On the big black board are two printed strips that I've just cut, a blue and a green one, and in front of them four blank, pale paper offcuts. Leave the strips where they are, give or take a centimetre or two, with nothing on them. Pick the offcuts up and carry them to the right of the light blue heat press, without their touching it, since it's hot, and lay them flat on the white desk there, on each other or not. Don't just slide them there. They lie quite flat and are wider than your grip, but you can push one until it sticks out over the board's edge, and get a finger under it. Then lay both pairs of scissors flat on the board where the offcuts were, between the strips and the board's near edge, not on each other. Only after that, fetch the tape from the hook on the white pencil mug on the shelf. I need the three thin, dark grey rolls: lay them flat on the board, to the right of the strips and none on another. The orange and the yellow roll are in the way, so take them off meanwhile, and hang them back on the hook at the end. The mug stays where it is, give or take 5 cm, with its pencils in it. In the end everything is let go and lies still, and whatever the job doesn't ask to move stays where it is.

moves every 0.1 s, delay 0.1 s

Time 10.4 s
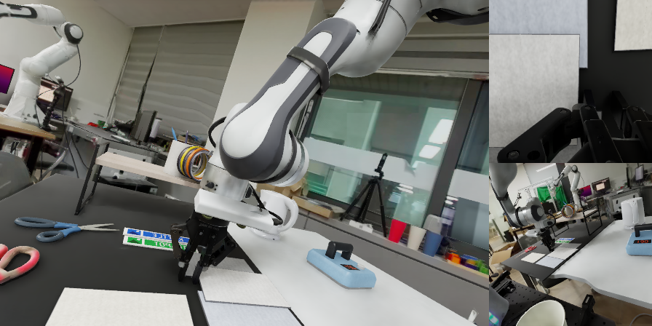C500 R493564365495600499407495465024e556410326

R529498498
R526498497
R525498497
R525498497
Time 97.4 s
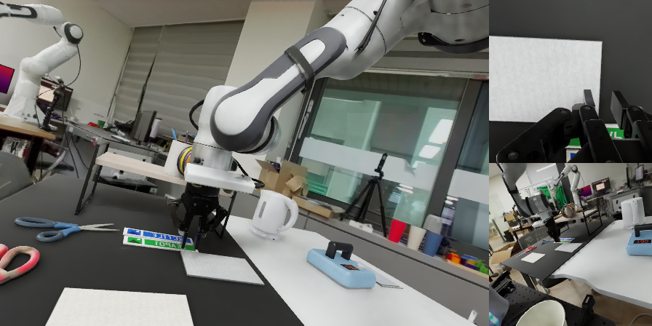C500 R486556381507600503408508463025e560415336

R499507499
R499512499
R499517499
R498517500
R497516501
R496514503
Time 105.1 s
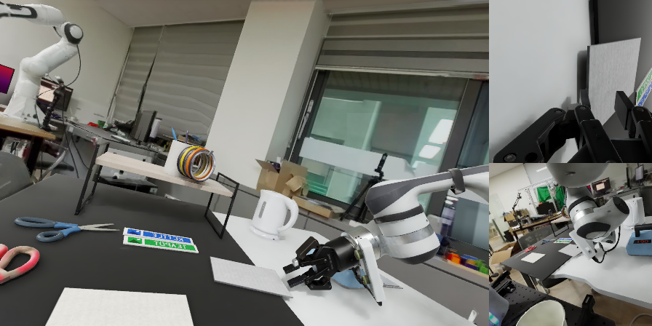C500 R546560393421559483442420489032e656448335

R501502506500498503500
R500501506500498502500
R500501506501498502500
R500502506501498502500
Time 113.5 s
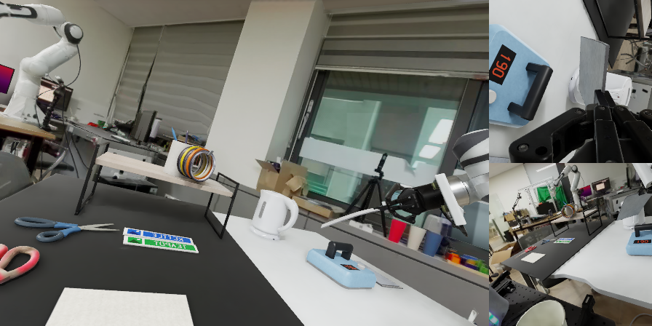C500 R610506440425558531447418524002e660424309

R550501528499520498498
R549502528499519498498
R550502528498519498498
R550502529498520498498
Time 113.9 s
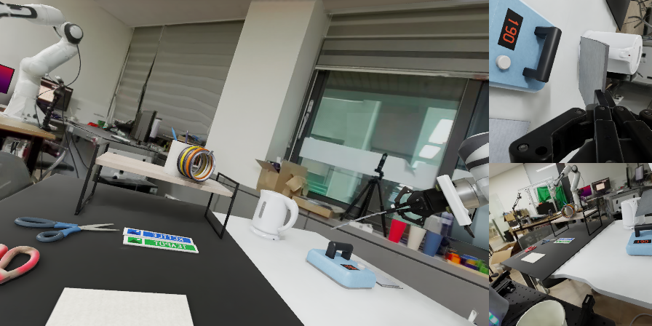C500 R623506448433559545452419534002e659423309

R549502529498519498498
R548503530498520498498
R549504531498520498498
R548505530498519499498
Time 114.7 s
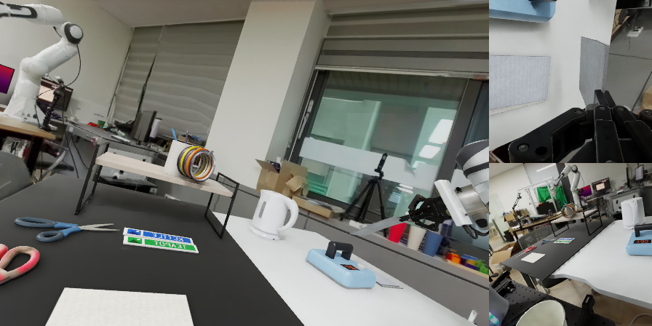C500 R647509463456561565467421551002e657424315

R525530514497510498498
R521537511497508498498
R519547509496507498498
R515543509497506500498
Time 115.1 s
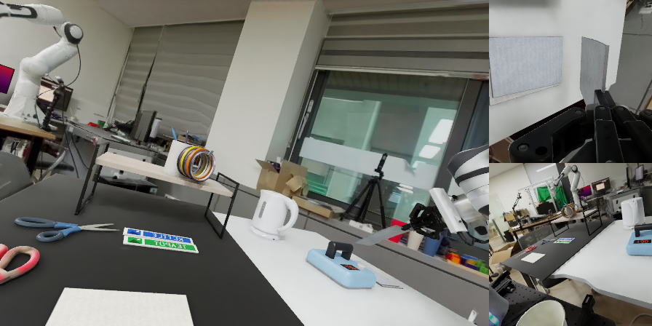C500 R653516465464564568470424557002e656426320

R512547508497504500498
R509551508498503500498
R509556506497503500498
R507550507
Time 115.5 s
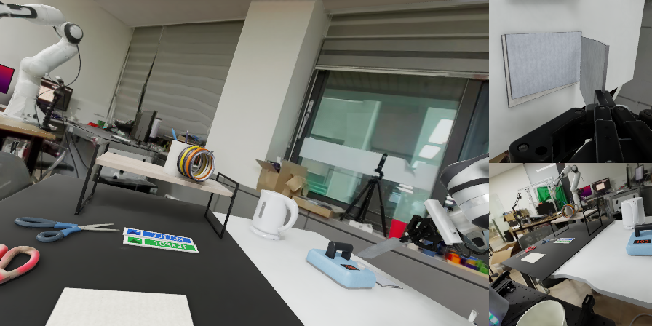C500 R655527465468567566471426561002e656430324

R507552506498501499498
R508554505
R508552504499500498498
R508552502
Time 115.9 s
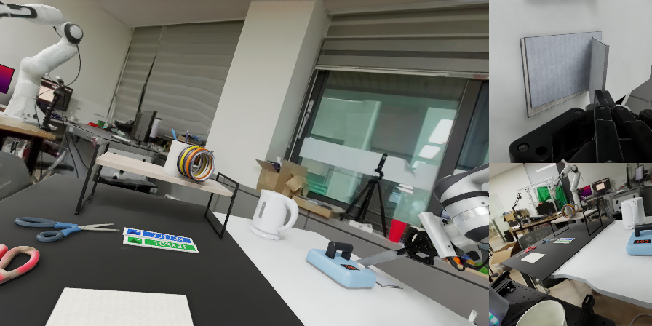C500 R655539465469569565473428564002e656436328

R508548501
R507544501
R507539501
R506535502
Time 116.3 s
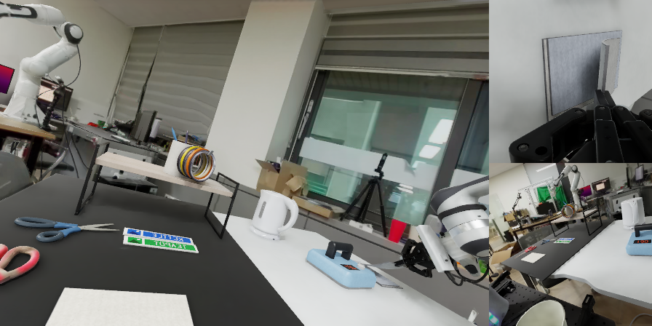C500 R656548464469570565473428564002e658442329

R506531502
R506529502
R505527501
R505526501
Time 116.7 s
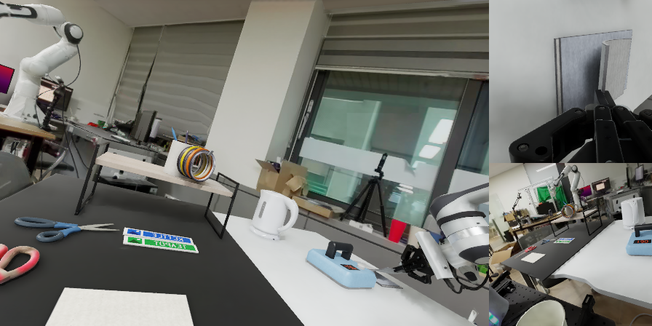C500 R657553464469569565473428564002e659445330

R505526500
R505527500
R504525500
R504523501500499498523
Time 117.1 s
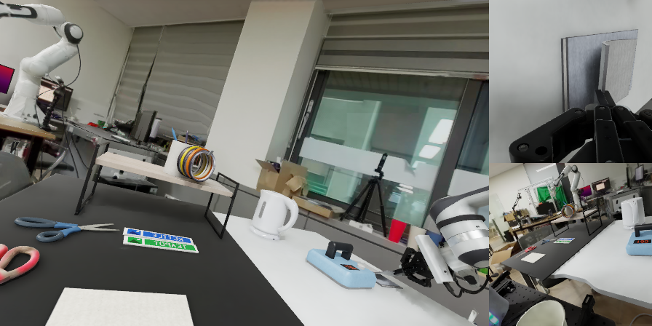C500 R657555463469569565473428564002e660447330

R504520501500499498523
R504519502500499498520
R504518502500499499512
R503518501
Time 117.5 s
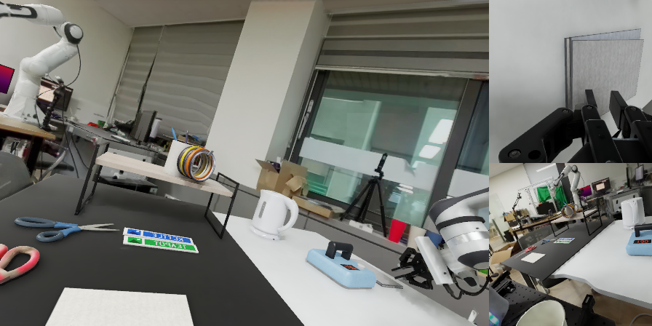C500 R657556463470569565473428564023e660448330

R502517501
R501512502
R501506502
R501500502
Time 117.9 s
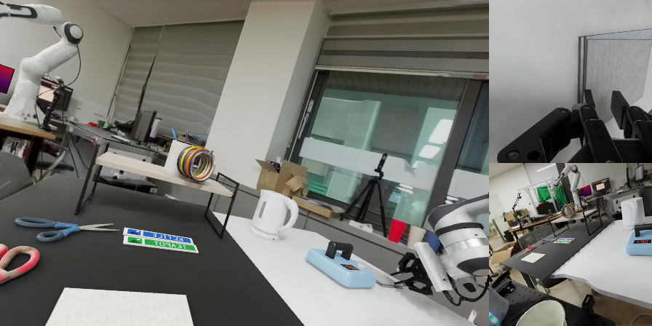C500 R658561463470570565472428564025e660451331

R500497501
R500496500
R499497499
R499498498
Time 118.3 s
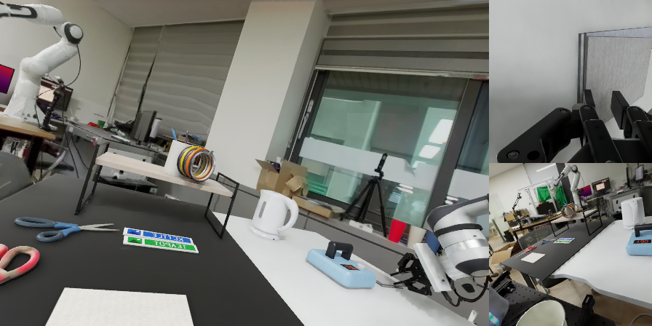C500 R658561464470569565472428564025e660452331

R499498498
R499498498
R499498498
R499498498
R499498498
R499498498
R499498498
R499499497
R498499497
R498500497
R499500498
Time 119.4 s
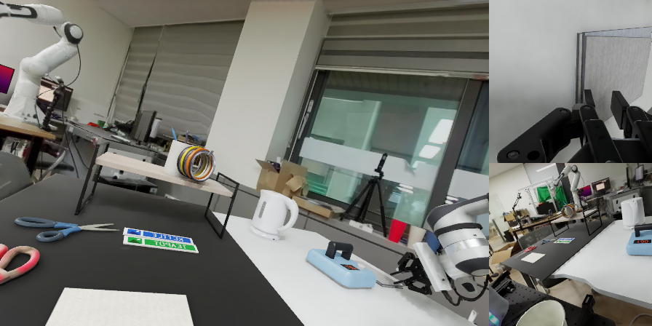C500 R658560464470570565471428563025e660452331

R500500498
hold
hold
hold
hold
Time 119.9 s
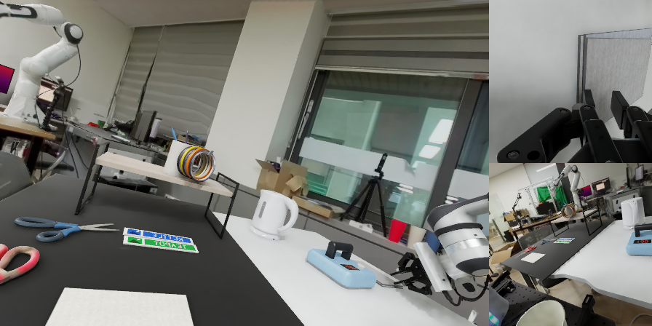C500 R658561464470570565471428564025e660451331

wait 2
R502493492500499500500
R505486483499499499500
R495468470495493497500
R483452460492487496500
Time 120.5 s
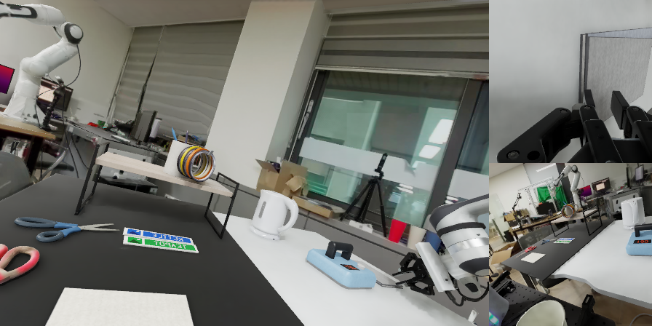C500 R659559461470570564471429564025e660448329

R472451459490485494500
R467457459490485493500
R464467461490485492500
R472480468492488493500
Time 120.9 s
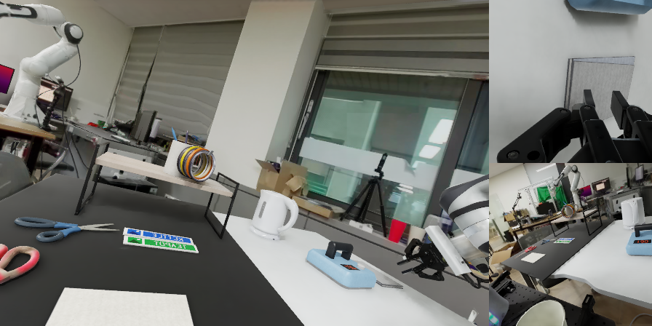C500 R652546452464575555460434564025e657432325

R471490471493488493500
R468496474495488492500
R462498475495486492500
R468498481496488493500
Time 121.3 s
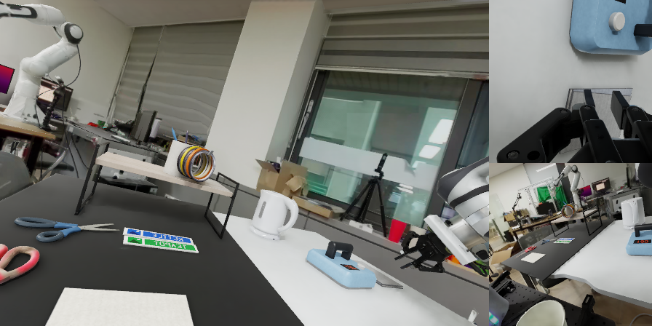C500 R643542443462581545450441563025e651421322

R466496483497488493500
R464495483497487493500
R459495481497486492500
R465495486498488493500
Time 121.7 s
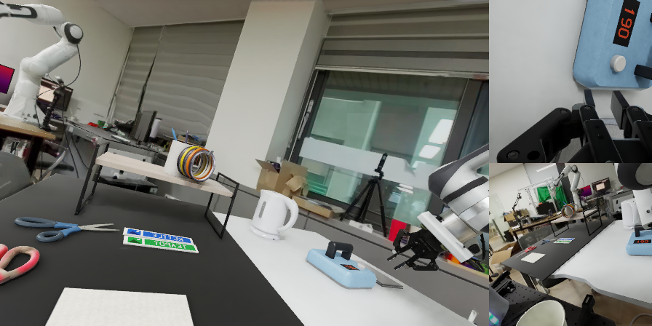C500 R632542436462585537440447560025e646416322

R464494486498487493500
R462493485498486493500
R458493483497485493500
R464493487498487494500e475483503
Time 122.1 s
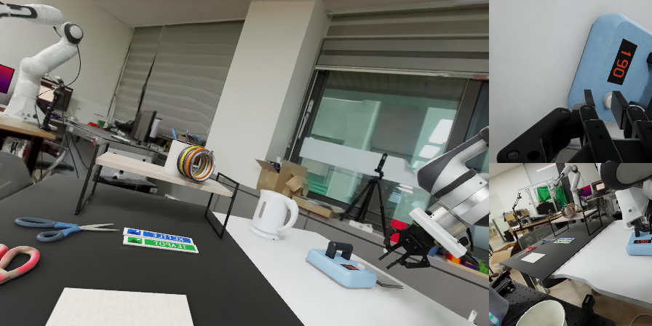C500 R622542430462588530431452554025e640411323

R463493487498487494500
R461493486498487493500
R458494484498485493500
R465494488499487494500
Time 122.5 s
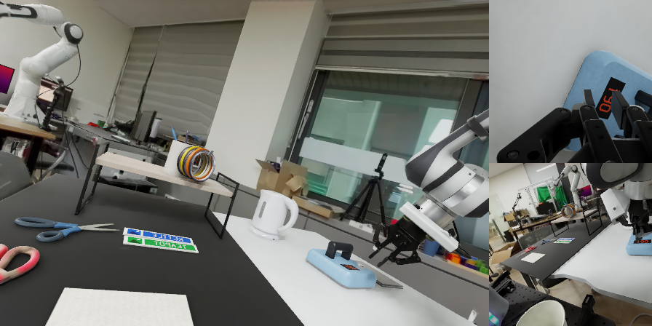C500 R611542424463590522423457548025e633407323

R465494487499487494500
R464495485499487494500
R459495483499486493500
R464495488500488494500
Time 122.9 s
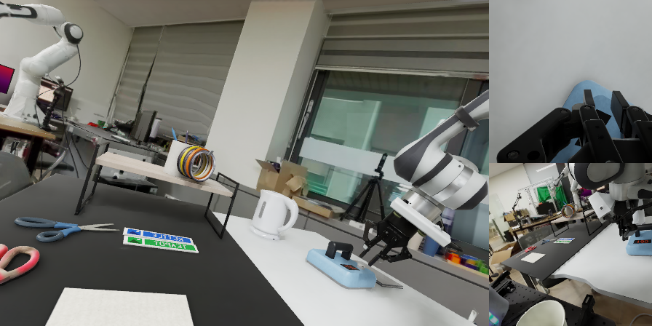C500 R601542417466593515417463541025e627403323

R462494487500489494500
R460494486501489495500
R456495484501488494500
R463495488501490495500
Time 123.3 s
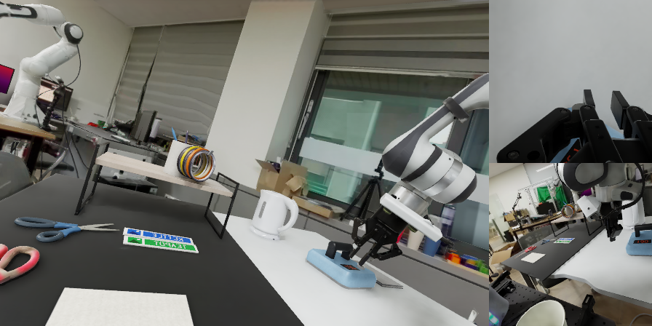C500 R590542411469594509412467534025e621400322

R462496488502490495500
R461496488503490495500
R457498486504490495500
R463497490504491496500
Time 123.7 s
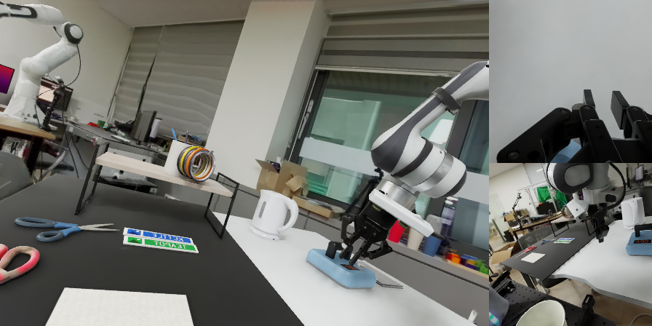C500 R581543404472596505408472528025e615397322

R461497489504491496500
R460497488505491496500e475494497
R455498486505491496500
R460498490505492497500
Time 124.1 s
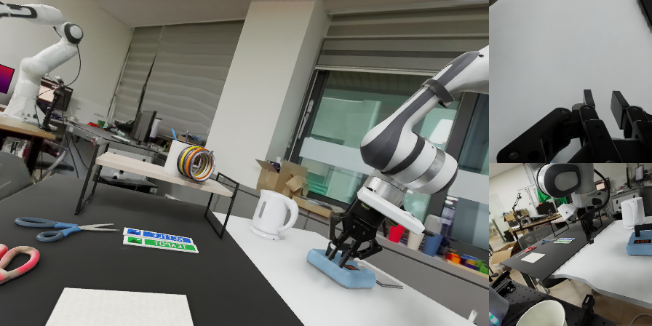C500 R571544397475597503406475522025e609396321

R460498489505492497500
R460498488505492497500
R456499486505492497500
R462498490504493498500
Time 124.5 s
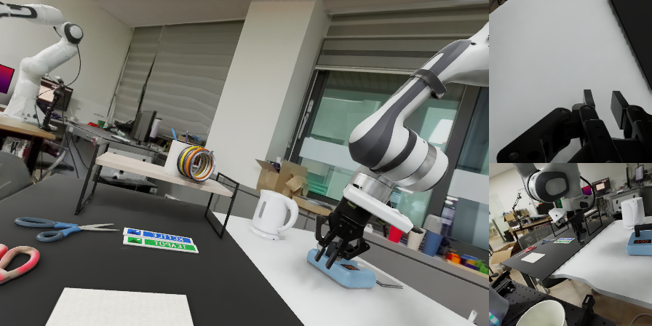C500 R561545390478598502404478516025e603394320

R461498489504492498500
R459499488505491497500
R455500485505490497500
R459499488505491498500
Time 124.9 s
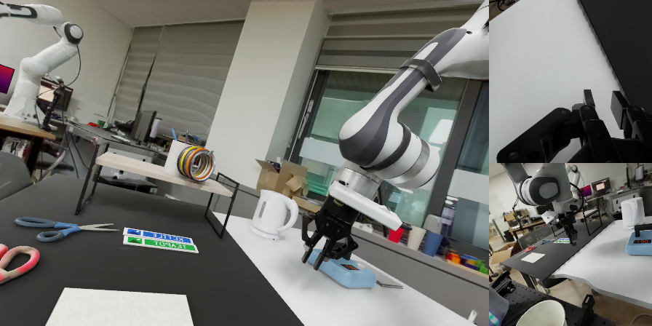C500 R552546383481598501402481512025e597393319

R458499487504491498500
R457499487504491498500
R453500484504491498500
R458500487504492499500
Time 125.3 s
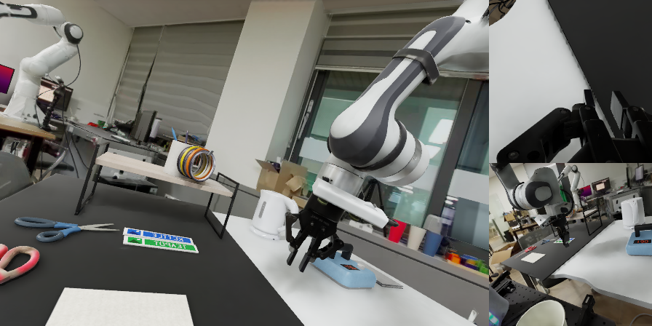C500 R542547376485599500401485506025e592393318

R456500486504492500500
R455501484504491500500
R451502481503490499500
R456501485503491500500
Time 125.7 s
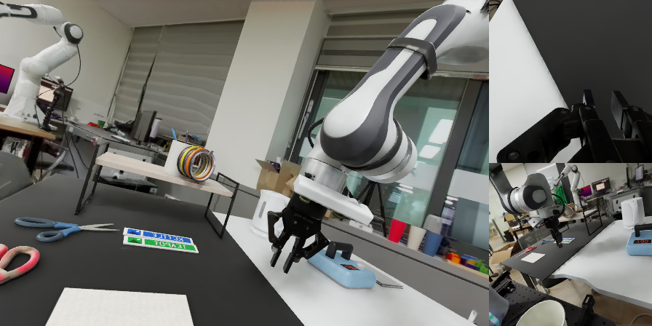C500 R533547370488599500401488501025e587393318

R454501484503491500500
R452501485503491500500
R448502482502490499500
R453503485501491500500
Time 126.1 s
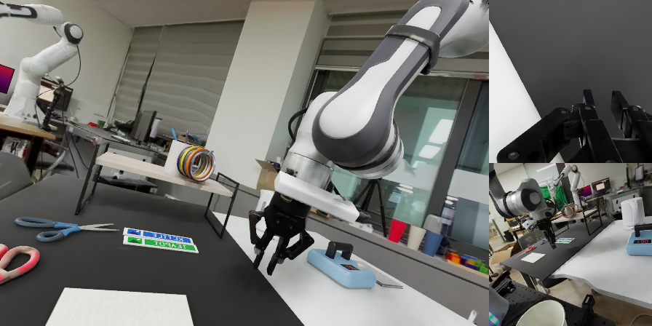C500 R523548363491600502401491495025e582394316

R452505483500491499500
R451507481500491499500e476510509
R447509478500490498500
R453510480499491499500
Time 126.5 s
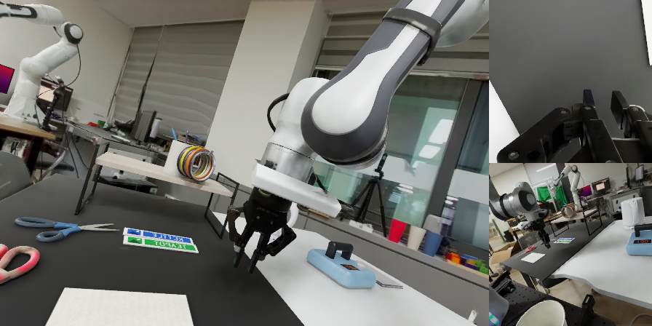C500 R513547357493600503401493490025e577394315

R452511479499491498500
R451512479499490498500
R447513477499490498500
R453513480498491498500
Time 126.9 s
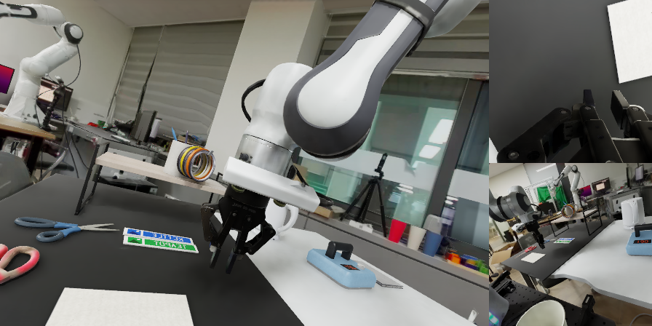C500 R503548350496600503401496484025e571395314

R452514479498491498500
R451514478498490498500
R447515475499490497500
R453515478499491498500
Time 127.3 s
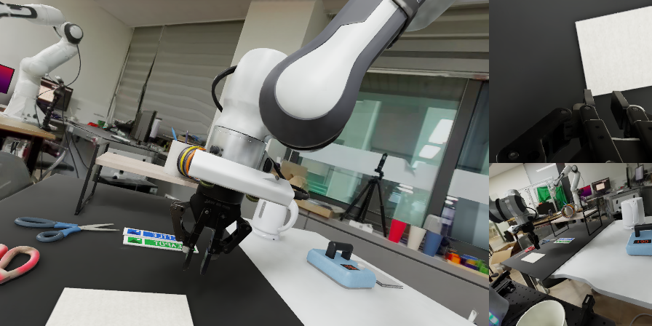C500 R493549344498600503402499479025e566397315

R452515477499491498500
R451515476499491497500
R447516474499490497500
R453515478499491498500
